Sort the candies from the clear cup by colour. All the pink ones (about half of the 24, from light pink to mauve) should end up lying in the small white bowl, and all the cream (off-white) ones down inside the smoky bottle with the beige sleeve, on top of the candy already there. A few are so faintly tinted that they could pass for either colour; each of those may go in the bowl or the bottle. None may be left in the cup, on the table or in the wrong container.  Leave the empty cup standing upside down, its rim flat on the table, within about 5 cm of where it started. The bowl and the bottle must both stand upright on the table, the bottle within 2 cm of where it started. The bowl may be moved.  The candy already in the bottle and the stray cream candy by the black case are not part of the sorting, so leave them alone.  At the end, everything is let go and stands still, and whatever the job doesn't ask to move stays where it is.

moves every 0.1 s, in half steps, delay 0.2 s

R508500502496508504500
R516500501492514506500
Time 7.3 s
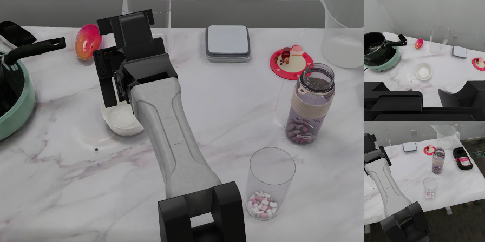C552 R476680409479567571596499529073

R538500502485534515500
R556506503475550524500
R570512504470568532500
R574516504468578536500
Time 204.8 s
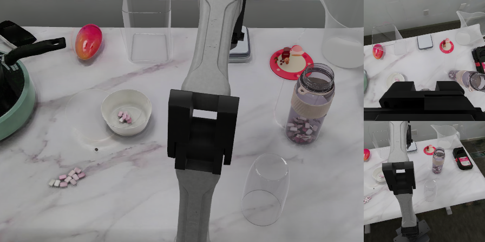C552 R521674432508586550598502480012

R664458456521534485490
R659484446513534487490
R655504445509534489490
R606534468502526498490
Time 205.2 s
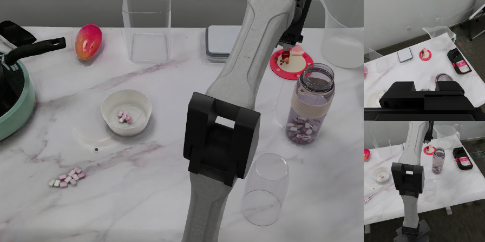C552 R551669429526578558591500459012

R558554493496516504490
R517552511494506506490
R501556518495502510490
R497546514495502510490
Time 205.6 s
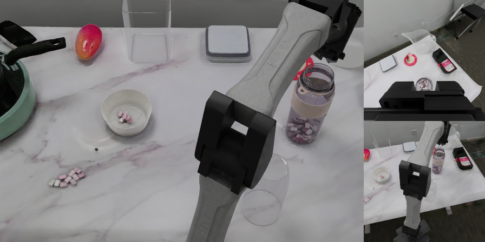C552 R569672425537575555584499446012

R493534512494500508490
R493522510496500506514
R492518508498498504514
R494516506498498504513
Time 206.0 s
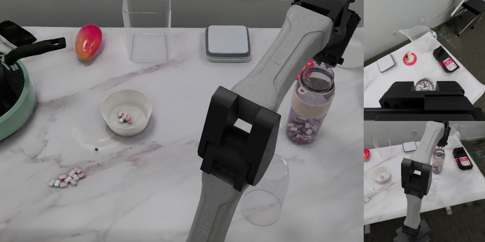C552 R570677426536577553583500445012

R494514506
R494514504
R494514504
R494514504
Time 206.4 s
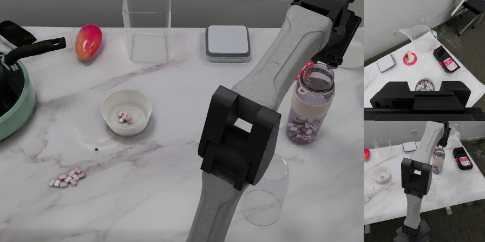C552 R570678427535577553583500445025

R494514504
R494514504
R494514504
R496512504
R496510502
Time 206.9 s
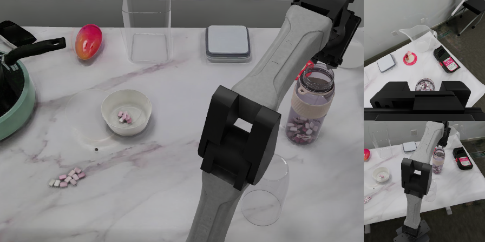C552 R569678427535577553583500445025

R498504500
hold
R492462492508500496500
R487426483515500491500
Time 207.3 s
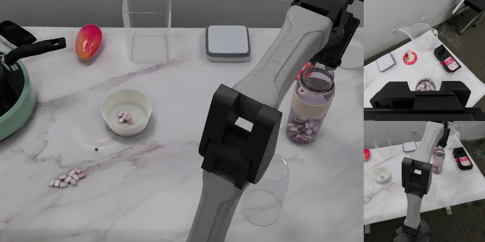C552 R569680427535578552583500445025

R444418503509482489500
R405414524503466490500
R365428548497448486500
R353448561495436484500
R349484551487432485500
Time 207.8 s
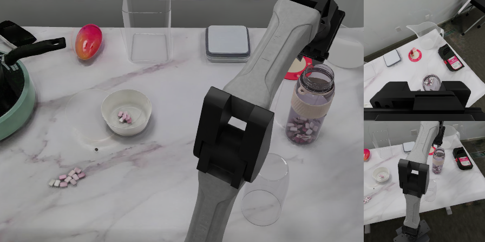C552 R558674429529579554588499453025

R352506543483432483500
R352510531485430483500
R351504523487428483500
R350504509489428483500
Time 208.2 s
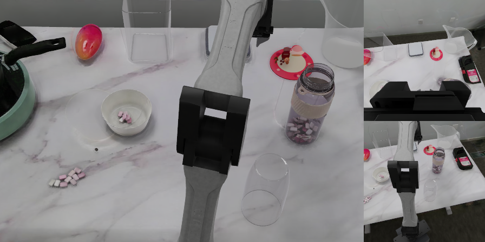C552 R529674437513583554599492489025

R350506503489428483500
R349514491489426483500
R349522483489426483500
R354528471489424481500
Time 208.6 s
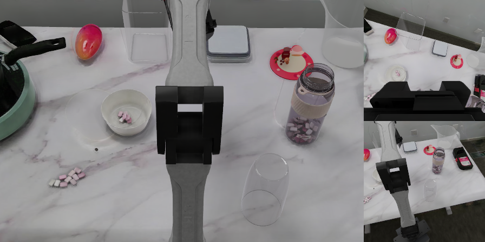C552 R501678437498588548595486528025

R357540456485424481500
R364548444483424479500
R368552440485426481500
R373558427485426479500
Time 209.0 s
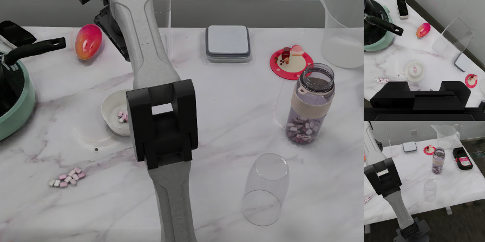C552 R473684431488592538574483564025

R379562423485426481500
R387566417487428481500
R395570414487430483500
R410584409485438481500
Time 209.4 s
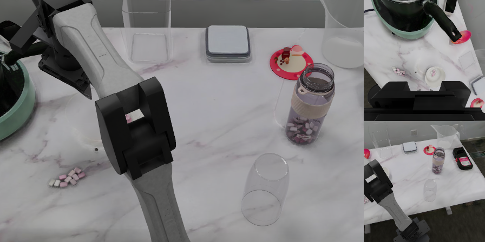C552 R450694417486596523541485590025

R419592413485444483500
R444594433485464485500
R463590454485482487500
R483568477489494491500
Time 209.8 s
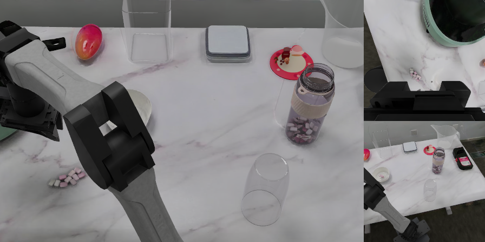C552 R434709400490599510509491599025

R491550489494500492500
R493534490496504496500
R492526492
R494520492
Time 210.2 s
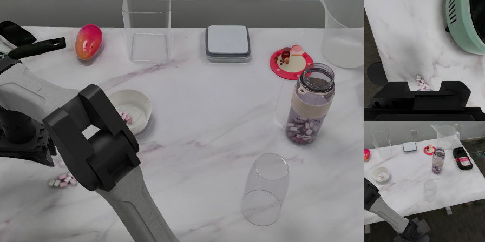C552 R431721395496600503503497600025

R494516492498502498500
R496508496
R498504498
hold
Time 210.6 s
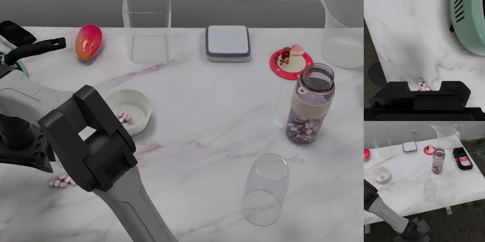C552 R430725394497600502504498600025

R498496502
R498496502
R498496502
R498496502
R498496502
R498496502
R498496502
R498496502
R498496502
R498496502
R496506496500502500508
R495514490498502500508
R493530486496502496500
